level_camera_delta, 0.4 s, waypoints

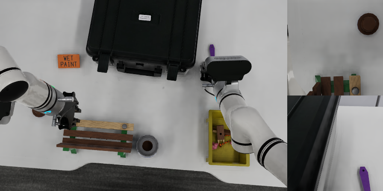R 193 959 312, -2 74 67, 100 -1 4, 39. L -168 887 163, 18 98 -2, 8 0 100, 20. Camera 975, 0 97 23, 100 0 0

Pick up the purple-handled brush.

R501500500500500500461 L500500500500500500501
